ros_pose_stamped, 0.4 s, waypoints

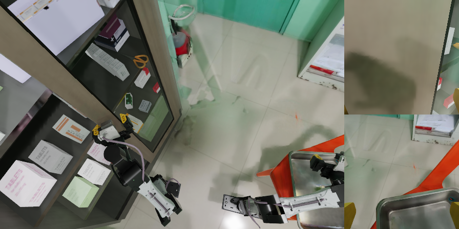R 267 -511 300, 83 -2 -55, -2 -100 0, 94. L 187 402 531, 79 61 -3, 61 -79 0, 94. Camera -14 -2 1273, 34 20 -92, 23 -97 -13
right_pose: {position: {x: 0.2670, y: -0.5114, z: 0.2995}, orientation: {x: 0.881, y: -0.010, z: 0.472, w: 0.005}}
right_gripper: {position: 0.0940}
left_pose: {position: {x: 0.1874, y: 0.4022, z: 0.5309}, orientation: {x: -0.679, y: -0.232, z: -0.660, w: 0.222}}
left_gripper: {position: 0.0940}

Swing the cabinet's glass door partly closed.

right_pose: {position: {x: 0.2671, y: -0.5114, z: 0.2996}, orientation: {x: 0.881, y: -0.010, z: 0.472, w: 0.005}}
left_pose: {position: {x: 0.1731, y: 0.3487, z: 0.5380}, orientation: {x: -0.677, y: -0.216, z: -0.671, w: 0.210}}
